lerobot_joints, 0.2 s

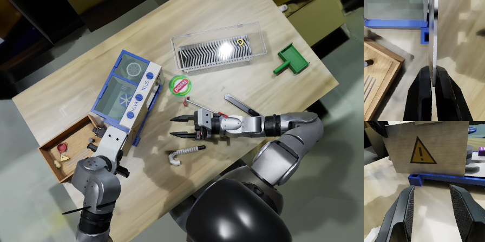R joints 9 -53 31 -27 42 -16 3, 234 -76 83, 76 64 -9, 63 -76 -16, 35. L joints -88 53 -56 -10 -32 79 -63, 296 71 124, 10 -34 -94, -96 -28 0, 3. Camera 149 -13 835, 10 -12 -99, -76 -65 0
{"right_j1.pos": 9.3, "right_j2.pos": -53.4, "right_j3.pos": 31.0, "right_j4.pos": -26.7, "right_j5.pos": 42.2, "right_j6.pos": -15.9, "right_j7.pos": 2.7, "right_grip.pos": 42, "left_j1.pos": -88.1, "left_j2.pos": 53.4, "left_j3.pos": -56.4, "left_j4.pos": -9.9, "left_j5.pos": -31.8, "left_j6.pos": 78.6, "left_j7.pos": -62.7, "left_grip.pos": 4}

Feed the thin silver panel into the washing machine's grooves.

{"right_j1.pos": 9.3, "right_j2.pos": -53.4, "right_j3.pos": 31.0, "right_j4.pos": -26.7, "right_j5.pos": 42.2, "right_j6.pos": -15.9, "right_j7.pos": 2.7, "right_grip.pos": 44, "left_j1.pos": -88.7, "left_j2.pos": 51.9, "left_j3.pos": -56.3, "left_j4.pos": -8.9, "left_j5.pos": -31.9, "left_j6.pos": 79.0, "left_j7.pos": -62.4, "left_grip.pos": 0}
